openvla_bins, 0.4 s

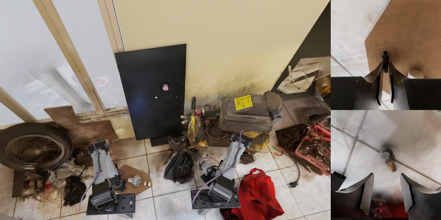R 297 471 1308, -19 33 92, 75 -57 35, 51. L -286 525 1360, -17 50 85, 17 -83 53, 10. Camera 1443, -2 -54 -84

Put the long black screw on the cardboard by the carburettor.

128 128 128 128 128 128 151 128 128 128 128 128 128 0
